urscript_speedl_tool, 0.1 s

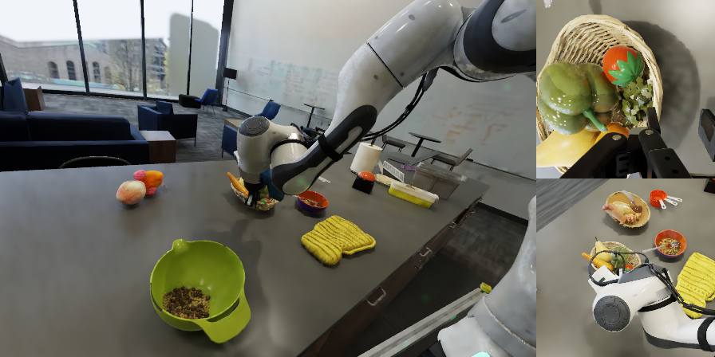R 39 394 642, 13 86 50, -18 51 -84, 37. Camera 476, 9 42 90, 98 -21 0

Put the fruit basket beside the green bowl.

speedl(in_tool([-0.002, -0.001, 0.073, 0.00, 0.00, 0.00]), a=5)
rq_move(149)
